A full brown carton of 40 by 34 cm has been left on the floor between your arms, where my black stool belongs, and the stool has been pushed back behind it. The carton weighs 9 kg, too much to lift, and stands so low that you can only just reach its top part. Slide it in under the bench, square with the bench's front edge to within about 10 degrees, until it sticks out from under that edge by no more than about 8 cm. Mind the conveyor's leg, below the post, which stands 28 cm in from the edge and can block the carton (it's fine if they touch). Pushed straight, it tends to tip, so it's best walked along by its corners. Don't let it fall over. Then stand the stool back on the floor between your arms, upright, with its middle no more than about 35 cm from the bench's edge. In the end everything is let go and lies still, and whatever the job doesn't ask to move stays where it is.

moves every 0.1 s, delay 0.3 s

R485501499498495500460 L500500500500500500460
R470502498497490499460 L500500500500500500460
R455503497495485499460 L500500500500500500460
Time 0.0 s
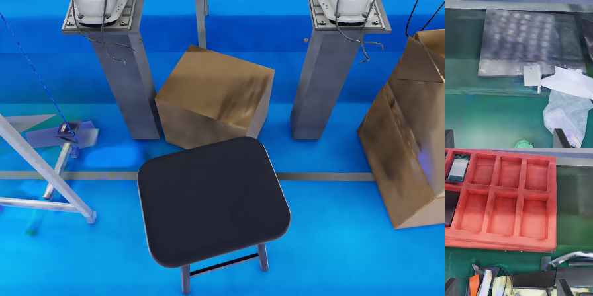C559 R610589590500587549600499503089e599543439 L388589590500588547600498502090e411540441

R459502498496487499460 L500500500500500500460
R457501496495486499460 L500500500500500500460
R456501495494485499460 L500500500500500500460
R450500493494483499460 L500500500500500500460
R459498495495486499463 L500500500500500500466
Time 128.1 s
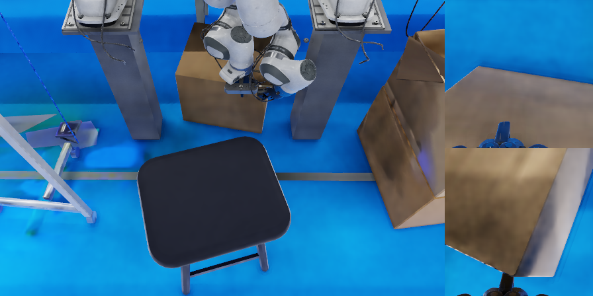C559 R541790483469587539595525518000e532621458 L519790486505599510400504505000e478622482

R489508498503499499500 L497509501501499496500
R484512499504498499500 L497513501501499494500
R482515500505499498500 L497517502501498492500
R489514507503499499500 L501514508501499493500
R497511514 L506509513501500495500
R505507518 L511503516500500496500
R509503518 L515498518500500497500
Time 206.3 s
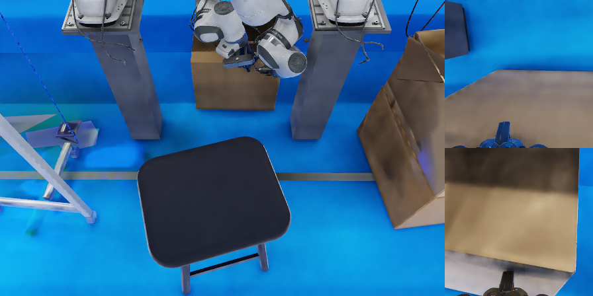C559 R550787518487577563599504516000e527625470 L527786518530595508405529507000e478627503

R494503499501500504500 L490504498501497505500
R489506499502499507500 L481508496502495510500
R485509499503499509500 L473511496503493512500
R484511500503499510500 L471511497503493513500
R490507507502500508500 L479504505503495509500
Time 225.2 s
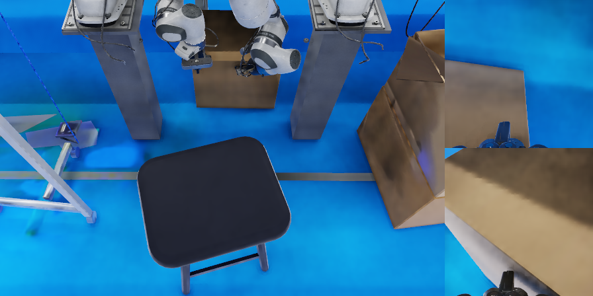C559 R513788522444565551576515564000e529629471 L471793522498599513401500488000e478628502

R497476557516507498500 L489477552510497500500
R494474558515507501500 L486476556513497501500
R492473559515507504500 L484475558515497501500
R491472559515507505500 L482475560516497501500
R491471558515507506500 L482475560517497501500
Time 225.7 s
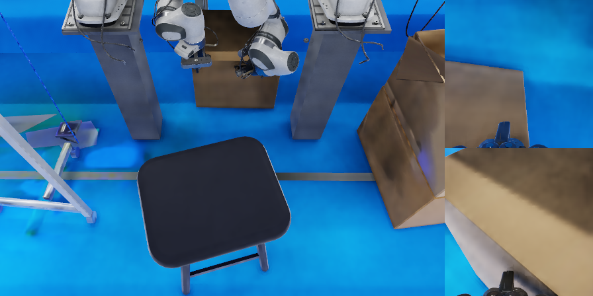C559 R513787522446564555574506567000e528628472 L470792523498599513401500488000e478627502

R490471557515506506500e498501505 L482475561517497501500
R500500500500500500500 L500500500500500500500
R500500500 L500500500500500500500
R505505498
R505505498
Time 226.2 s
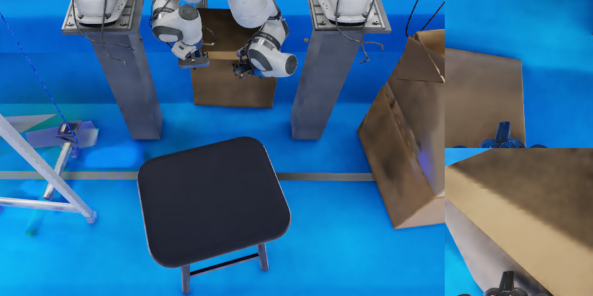C559 R511785524445560558574503567000e528629472 L467790526497598522401500488000e478627494

R504504498e496501510 L498500501
R502503498 L498500501
R501503498 L498500501
R500502499 L498500502
R500502499 L499500502
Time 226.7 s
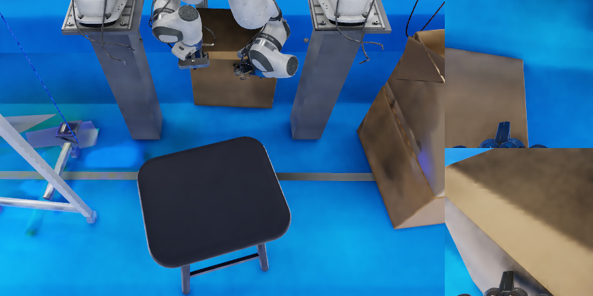C559 R512785524445559559574502567000e529629472 L468790525498598522401500489000e478627492

R499501499 L499499502
R499500499
hold
R498499499
R498498499
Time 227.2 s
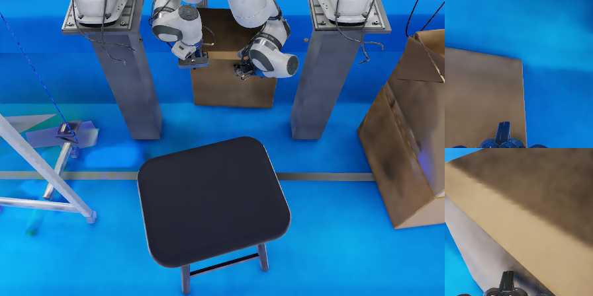C559 R512786524445560558574503567000e528629473 L467790526497598521401500488000e478627493

R498498499
R498498499
R499499499
hold
hold
hold
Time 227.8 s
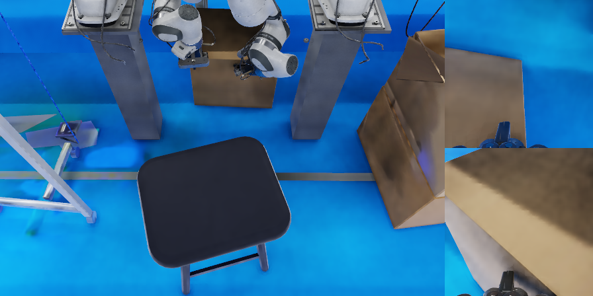C559 R512786524445560558574504567000e527629474 L467790526497598521401500488000e478627493

R507501499500501499500e501500497
R523505499498506495500e502499493
R547509498495512490500e504498487
R570511495492519485500e507496480
R585508491491524483500e510494474
R588502486490526483500e512493469
R581496482491526486500e513492468
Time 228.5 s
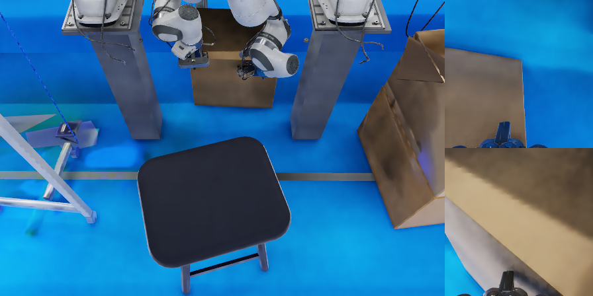C559 R519788524453566559579501562000e528629473 L467790526497598521401500488000e478627493

R566493482492523489500e512493470
R545492486495517493500e510494477
R524493493498510497500e507495484
R509494498500505499500
R503496501500503500500
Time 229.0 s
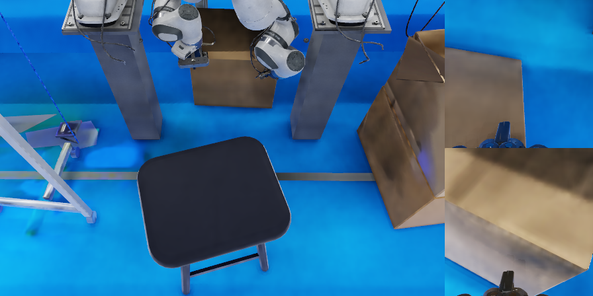C559 R550791517487580559593488536000e530627467 L467790526497598521401500488000e478627493

R501497502
R500497502
R500498501
R499498501
hold
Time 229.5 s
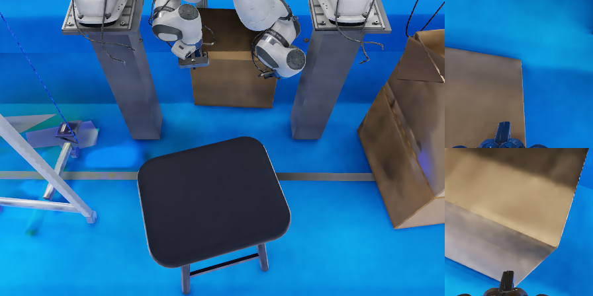C559 R554790516493581558594487531000e531627465 L467790526497598521401500488000e478627493

L505502499500501500500e500501500
L518504497499505499500e500501502
L537507494498511498500e500501504
L558510492498517497500e500501506
L575512490497522496500e500502509
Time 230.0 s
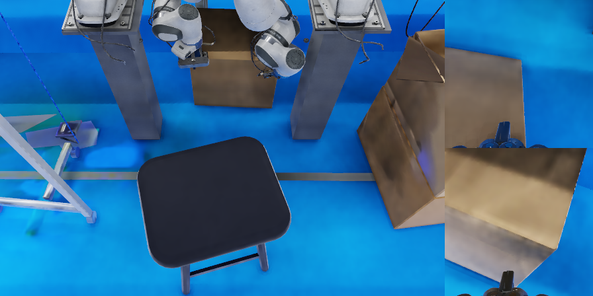C559 R554789516493581558595487530000e531626464 L467790526497598521401500488000e478627494

L588511488497525496500e500503512
L594509487497527496500e499504513
L596505487498528495500e499504514
L592501489499527495500e498506514
L582499491499525495500e498507513
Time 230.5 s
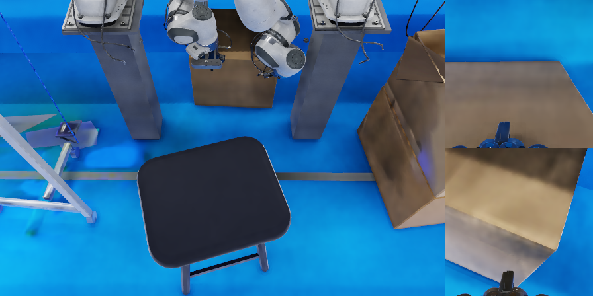C559 R554789516493581558595487530000e532626463 L491791524507598519401505511000e478626495

L566499492500520496500e497508511
L545501494500515498500e497508508
L524505494499510499500e497508505
L509507493499505500500
L502509493499503501500
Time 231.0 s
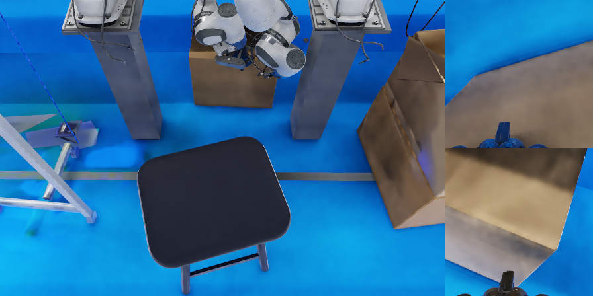C559 R554789516493581558595487530000e532626463 L522788522519597515409512540000e479625499

L500509494
L500509494
L500508494
L500508495
L500506497
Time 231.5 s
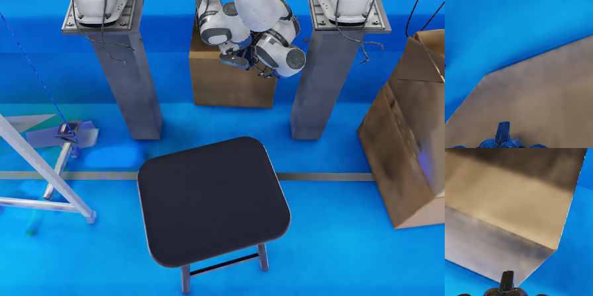C559 R554789516493581558595487530000e532626463 L526787521520597514411512544000e479626500

L501504498
L501502499
hold
hold
hold
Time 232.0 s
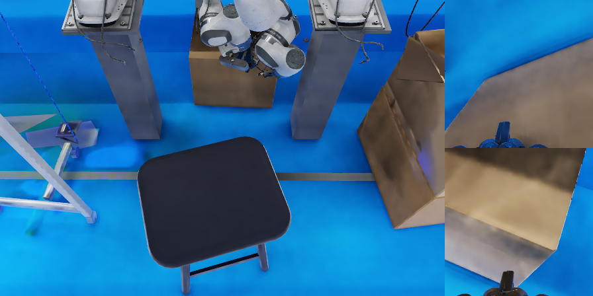C559 R554789517493581558595487529000e531626463 L526790520520597513412512545000e478627500

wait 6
R499502504501500501500 L497499502
R498503510501500502500 L494499504500498501500
R497504515501499503500 L492500505500498502500
R496505519501499503500 L490500507500497502500
R497504523501500504500e495507515 L493499512
R498503524501500504500e493506518 L495498517
R499501522501501503500 L497497520
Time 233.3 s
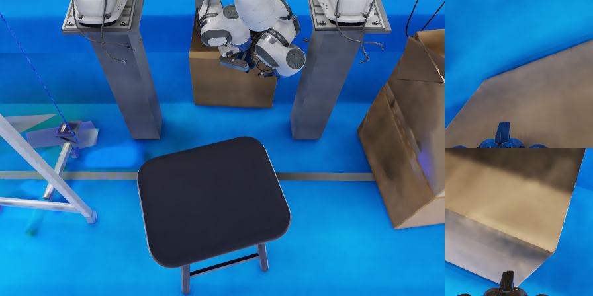C559 R554789518493581559595487530000e531627464 L526790520519597513411511544000e478628500

R501500519 L498496521
R502497521501500503500 L499496525
R503495525502500503500e493501515 L499495529
R504493528503500503500e492500517 L500494532
R505491532504501503500 L500494536
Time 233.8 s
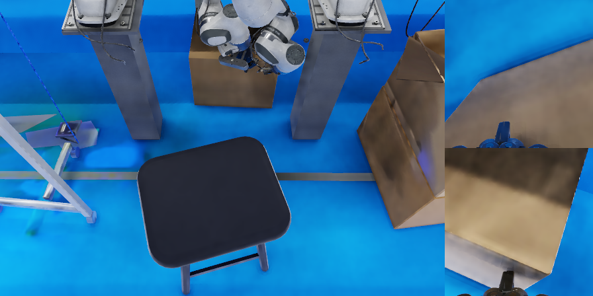C559 R554789521492581558595488530000e529627468 L525790521518597513411511543000e478628501

R506489537505502502500 L501493539501499500500
R508487541506501502500 L502493542501500500500
R509484545509501501500 L504491543501500498500
R511481549511501501500e494499514 L507490543501500496500
R512479551514501500500e493498514 L509487546504500495500
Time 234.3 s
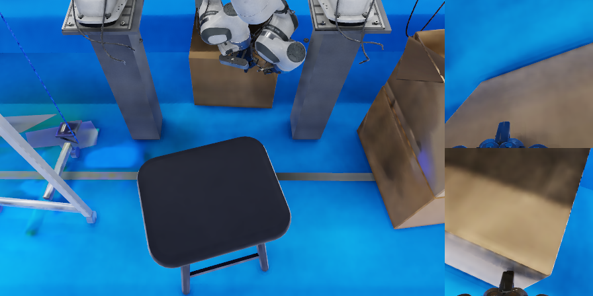C559 R554790521492583556594489531000e527627471 L525790521518598511410512542000e478627504

R514476554515501499500 L512485548506501493500
R516474557517502498500 L514482551509501491500
R517472559517502497500 L516479554511501490500
R518470560518501497500 L517478557513501490500
R519469561518501497500 L517477558514501490500
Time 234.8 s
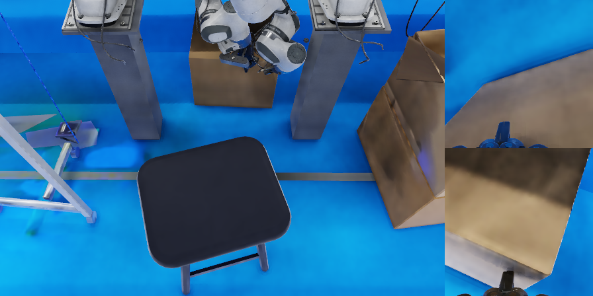C559 R555789522492581558594487531000e527626473 L525790521519598508410514540000e478626507

R519467563519501497500 L517477557515501490500
R519467562519501497500 L516476557515500489500
R500500500500500500500 L500500500500500500500
R500500500500500500500 L500500500
hold
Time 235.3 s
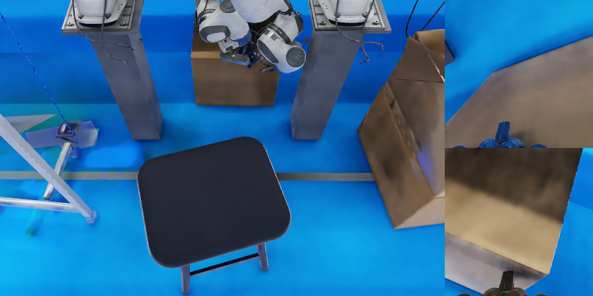C559 R557787524495577563594481530000e526626473 L529787524526596513411518542000e478627504

hold
R499503500 L498502501500498500500
R498505500500498501500 L496504501500496500500
R497507500501498502500 L494506501500495500500
R496510500501497502500 L492507502500494500500
R497508507501497502500 L495506507500495500500
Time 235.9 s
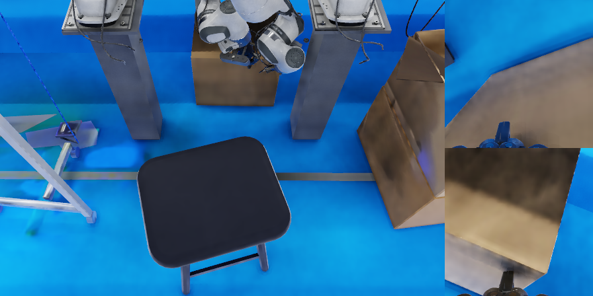C559 R557787524496577564593480530000e526626473 L528787523525596513411518542000e478627504

R498506513501497502500 L498504512500497500500
R498502517501498502500 L501501515
R498499520501498502500 L502500518
R499497524502499503500e504504496 L502499522
R500495528502500502500e503504497 L502499525
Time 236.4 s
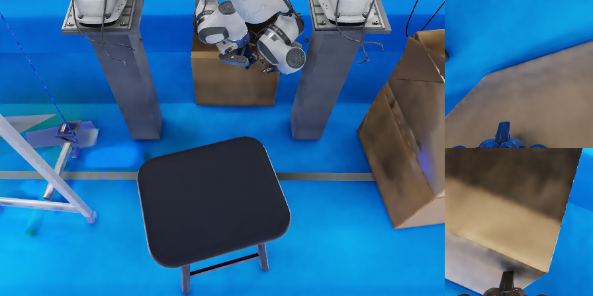C559 R558788524496577563593480531000e527627473 L526788524524596513409518538000e478627504

R501492532503500502500 L502499527
R501490536504500502500 L502498531
R502487540505500503500 L502498534
R503485545506500503500 L502497537
R503481549509500502500 L503495538
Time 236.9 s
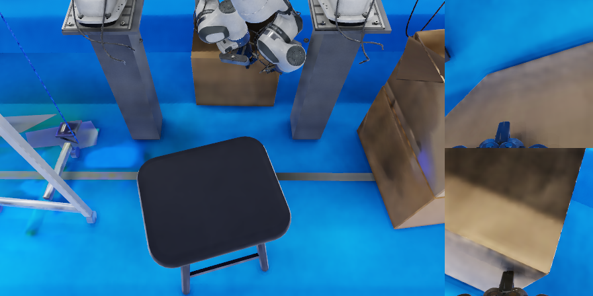C559 R558788524495579561593481532000e527627474 L527788524524596512409518537000e478627505

R504478552513500502500 L505493539503499498500
R505475554515500502500 L507490542505499496500
R505473557516500501500e501499496 L510486546508499494500
R506470559518499501500e501499497 L512483549510499493500
R506468561519499501500 L514479552512499491500
